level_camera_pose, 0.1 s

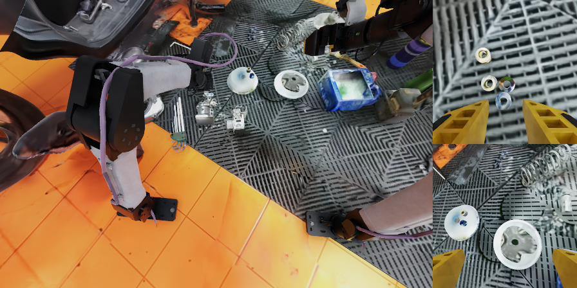R 303 369 421, -30 76 58, 95 18 25, 93. L -83 538 439, 0 83 55, 100 1 -1, 36. Camera 560, -4 95 30, 100 4 0
R576592355470576558595518525093 L479634360500583555600501499036

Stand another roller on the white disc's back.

R576592355470576558595519525093 L479637360499584555600501500037
